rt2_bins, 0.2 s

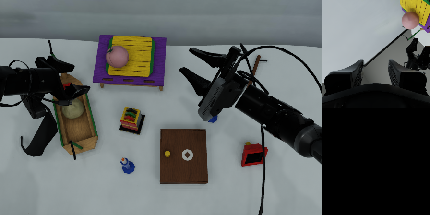R 472 -29 265, 56 83 -5, -58 35 -74, 41. L 485 258 128, 43 -55 -72, -76 -64 3, 73. Camera 163 18 791, 36 2 -93, 6 -100 0

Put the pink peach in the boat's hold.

0 128 128 128 128 128 128 148 143 114 138 128 129 117 54
